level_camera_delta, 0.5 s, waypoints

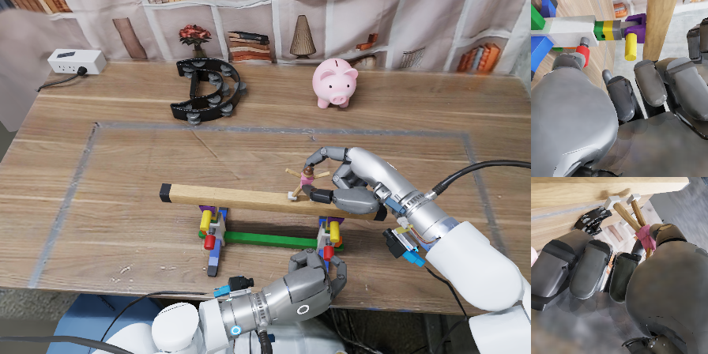R 65 503 309, -86 50 10, -11 0 -99, 11, tips -33 -154 230, -33 -174 231, -9 -140 134, 11 -142 126, 27 -153 114. L 106 659 229, 32 43 84, 86 -50 -7, 32, tips -41 148 228, -40 188 228, -13 148 138, 9 151 137, 24 157 119. Camera 786, 0 85 53, 100 0 0

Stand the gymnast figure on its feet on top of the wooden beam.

R500510500500500500489t500500500l500500500 L501501499500501500502t500500500i500499500
